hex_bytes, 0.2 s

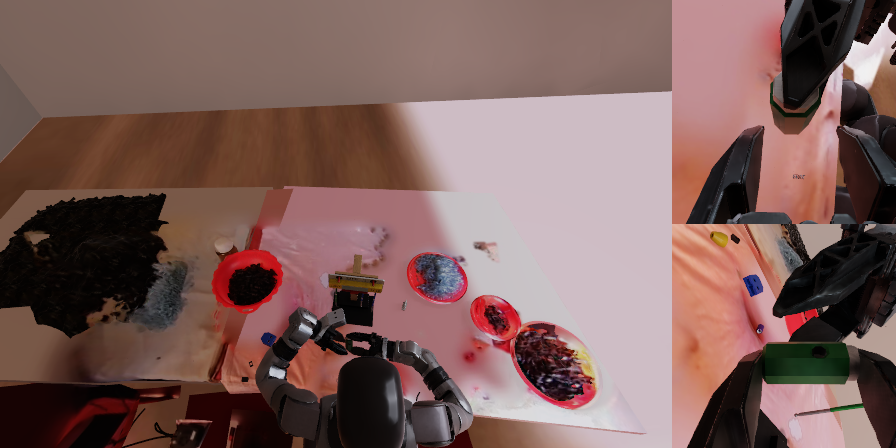R 48 946 337, -97 14 22, -4 -91 41, 48. L 30 952 329, 73 64 -23, 8 -42 -90, 41. Camera 1077, 1 76 65, 100 -1 0

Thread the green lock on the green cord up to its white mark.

8008008008008008008AF6B185F6648D78337A77C7
